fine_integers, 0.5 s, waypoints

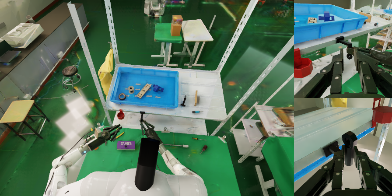R 524 43 239, 75 62 23, -64 77 -1, 16. L 418 195 313, 65 -76 2, -76 -65 6, 19. Camera -117 1 1281, 65 1 -76, 4 -100 3
52442,4293,23895,-4660,12759,5784,1606,41818,19494,31322,16941,-7175,16775,1939

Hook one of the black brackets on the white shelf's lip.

52459,4254,23836,-4600,12785,5861,2842,41895,19580,31215,16934,-7181,16750,1964
